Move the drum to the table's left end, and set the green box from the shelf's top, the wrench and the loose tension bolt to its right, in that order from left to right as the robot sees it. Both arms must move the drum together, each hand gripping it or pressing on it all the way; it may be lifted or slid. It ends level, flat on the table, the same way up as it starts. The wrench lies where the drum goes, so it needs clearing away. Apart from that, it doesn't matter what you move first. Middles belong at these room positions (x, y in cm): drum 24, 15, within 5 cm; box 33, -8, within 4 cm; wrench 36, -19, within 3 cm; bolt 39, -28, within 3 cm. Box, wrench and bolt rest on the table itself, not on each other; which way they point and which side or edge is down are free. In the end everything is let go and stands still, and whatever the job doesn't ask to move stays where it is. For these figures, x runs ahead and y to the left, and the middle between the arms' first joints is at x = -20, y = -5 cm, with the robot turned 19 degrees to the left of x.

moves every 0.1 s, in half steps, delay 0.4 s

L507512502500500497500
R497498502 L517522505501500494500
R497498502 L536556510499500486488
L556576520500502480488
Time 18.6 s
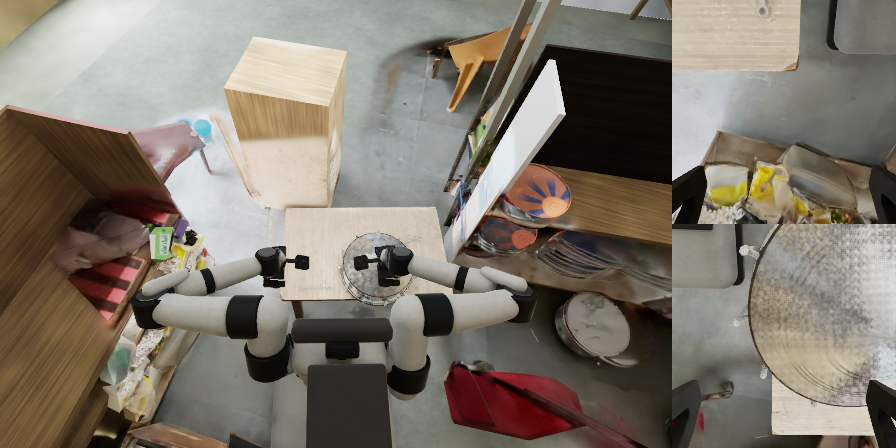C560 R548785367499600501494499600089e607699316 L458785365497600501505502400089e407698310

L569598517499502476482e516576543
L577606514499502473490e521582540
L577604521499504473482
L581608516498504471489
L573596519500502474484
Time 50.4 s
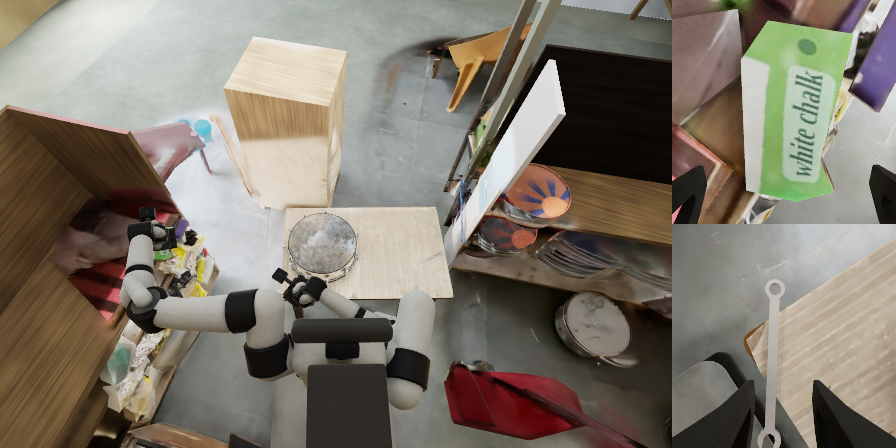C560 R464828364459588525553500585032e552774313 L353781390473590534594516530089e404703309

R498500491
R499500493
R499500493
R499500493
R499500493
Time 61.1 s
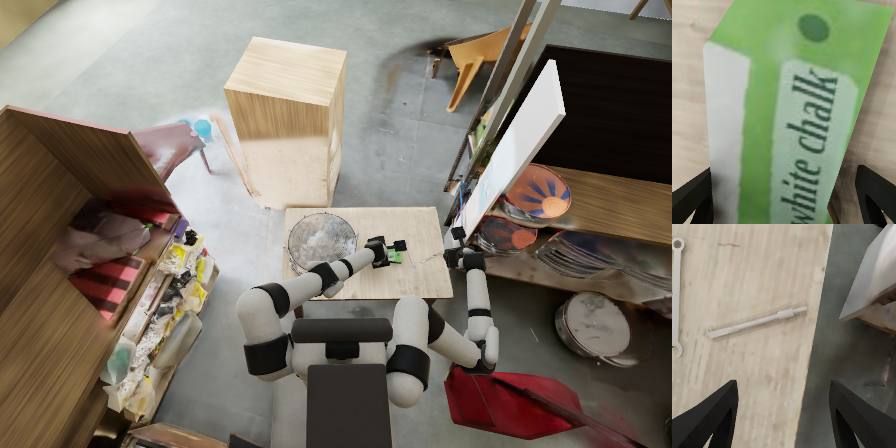C560 R617812399490587548598500521049e602755296 L554835409523593527518523404074e496739343

L499506493
L499506493
L499506493
L499506493
L499506493
L499506493
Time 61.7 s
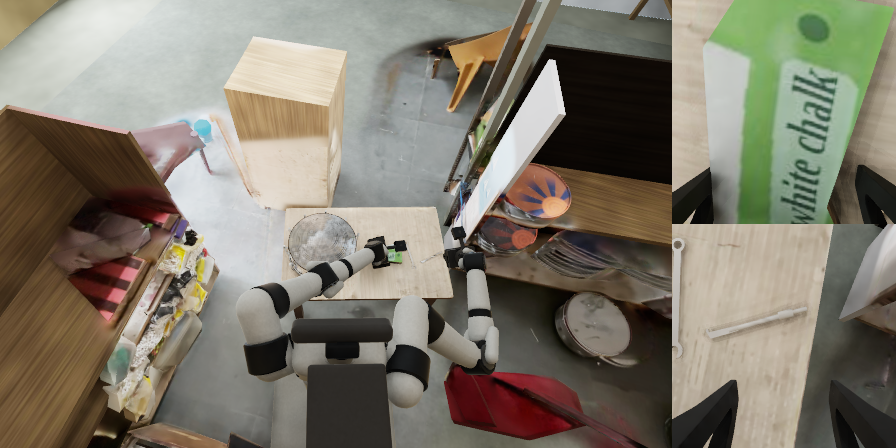C560 R617812399489587548598500521049e602755295 L554835409524594526518522404074e496739343

L499506493
L499506493497502500518
L499506493497502500518
L498506494497500500516
L501506494
L501504494
L502502496
L502502493
L502496496
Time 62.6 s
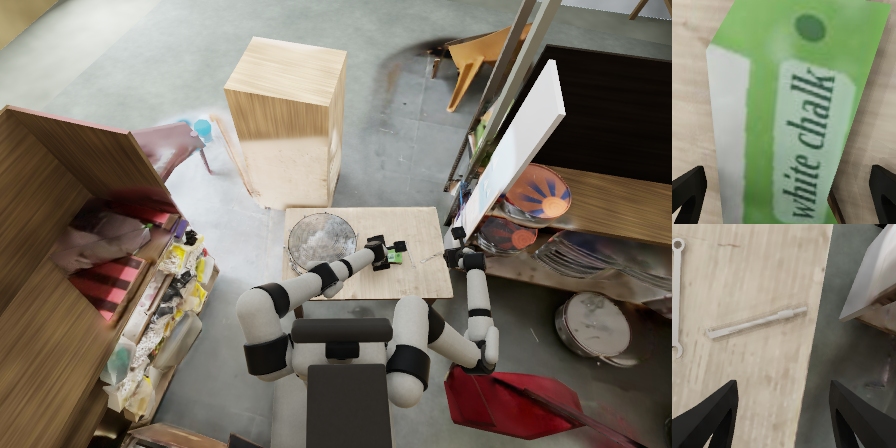C560 R617812399489587548598500521049e602755295 L554835408523594526518522404089e496739343

L499490498
L493478508
L492472509e471506505
L492450506e448514508
L498436494
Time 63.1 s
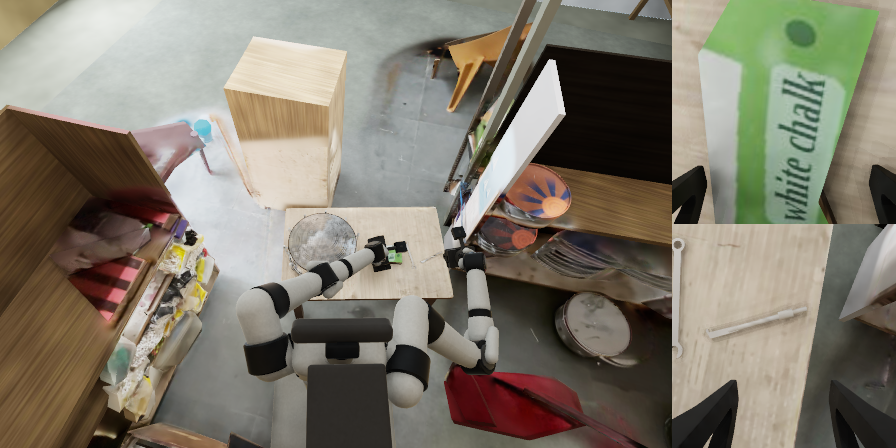C560 R617812399489587548598500521049e602755295 L555835407525594524518520404089e495739343

L494426467
L492420448
L495424425
L491428423
L492448445
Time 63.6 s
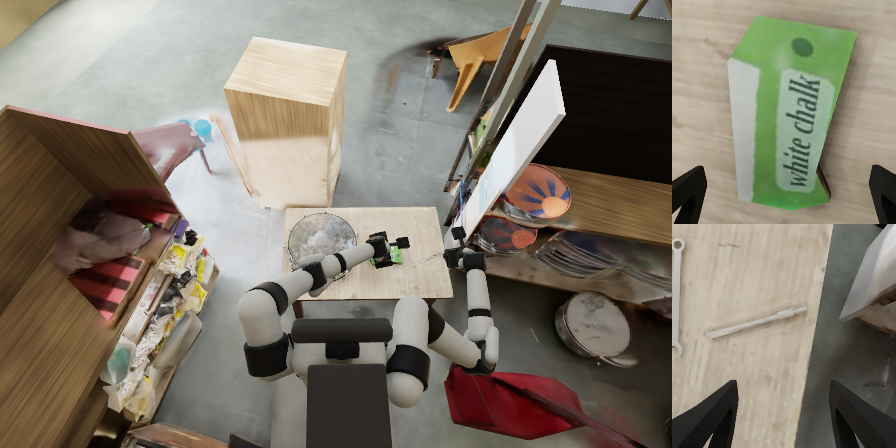C560 R617812399489587548598500521049e602755295 L555823406525594524518520404089e487739345

L496466465
L493488485
L496498495
hold
hold
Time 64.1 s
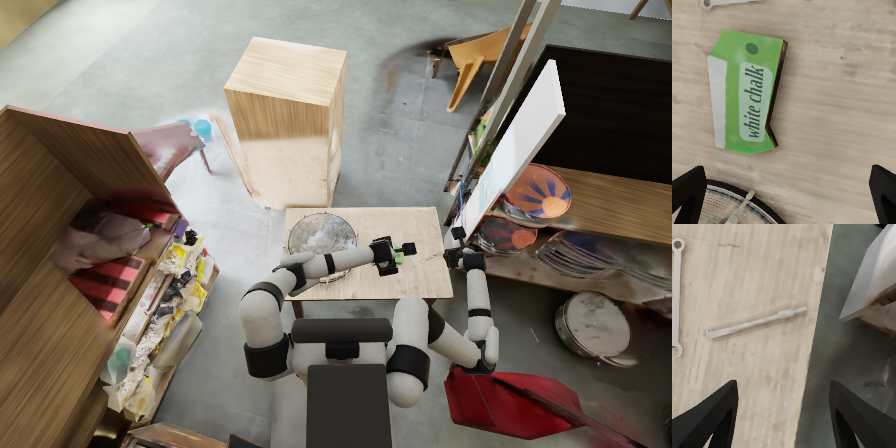C560 R617812399489587548598500521049e602755295 L555806390525594524518520404089e474741346

hold
hold
hold
hold
hold
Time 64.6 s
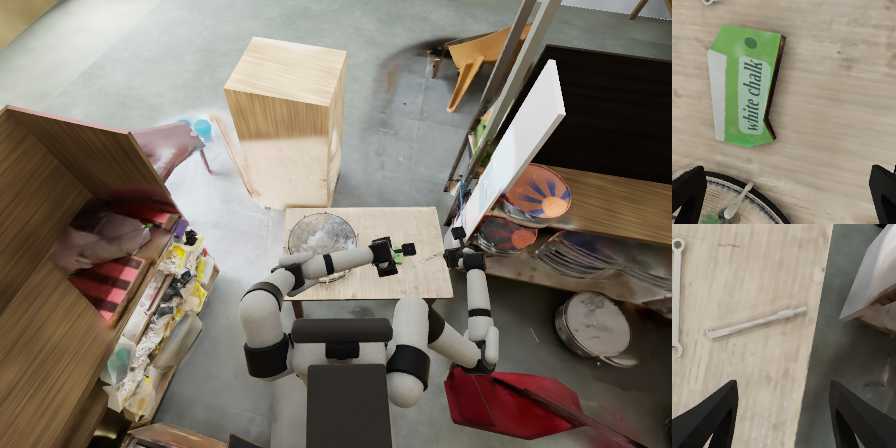C560 R617812399489587548598500521049e602755295 L555804389524594525518520404089e473741346

hold
hold
hold
hold
hold
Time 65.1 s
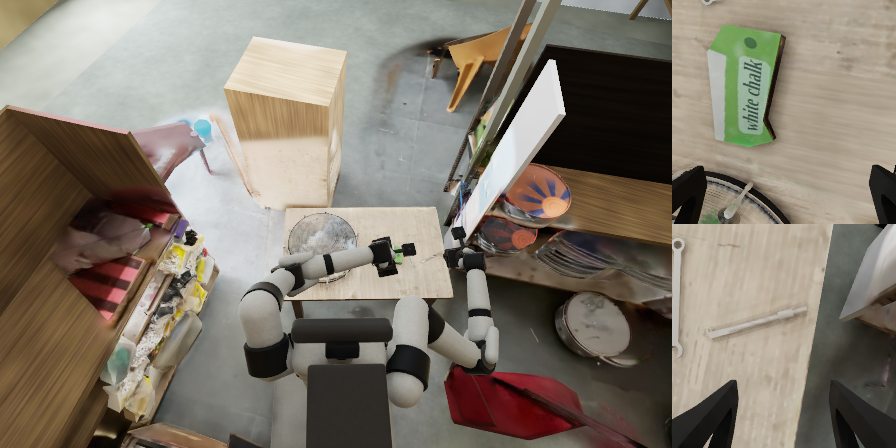C560 R617812399489587548598500521049e602755295 L555804389524594525518520404089e473741346

hold
hold
hold
hold
hold
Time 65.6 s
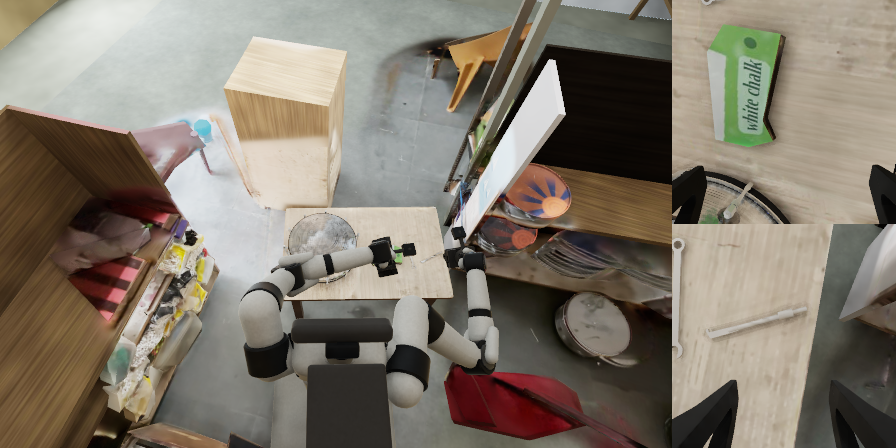C560 R617812399489587548598500521049e602755295 L555805389524594524518520404089e473741346

done
